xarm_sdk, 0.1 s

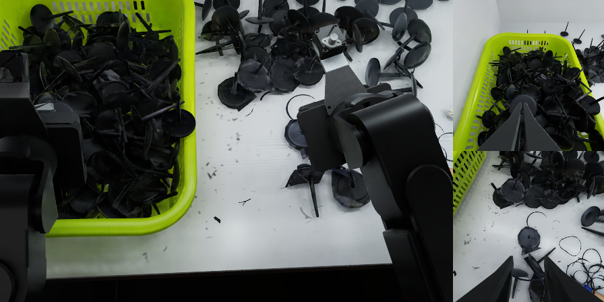R 494 -125 95, 56 14 -81, 25 -97 0, 35. L 501 172 169, 84 -10 -53, -12 -99 0, 2. Camera 119 38 780, 46 -6 -89, -13 -99 0
right.set_servo_cartesian([494.2, -125.0, 94.9, 179.9, -35.4, 14.4])
right.set_gripper_position(296)
left.set_servo_cartesian([500.9, 172.3, 169.4, -179.6, -57.9, -7.4])
left.set_gripper_position(20)

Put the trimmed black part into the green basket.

right.set_servo_cartesian([495.0, -122.2, 94.2, 180.0, -35.2, 14.5])
right.set_gripper_position(300)
left.set_servo_cartesian([500.0, 174.2, 164.9, -180.1, -57.3, -6.8])
left.set_gripper_position(0)
